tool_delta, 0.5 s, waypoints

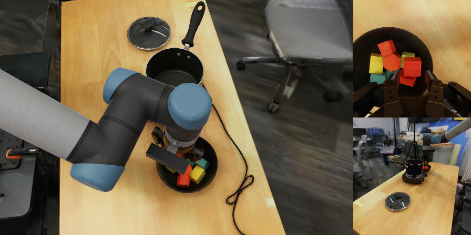R -6 691 249, -10 99 5, -89 -12 44, 44. Camera 795, 0 89 46, 100 0 0

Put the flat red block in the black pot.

R502500531501512502499
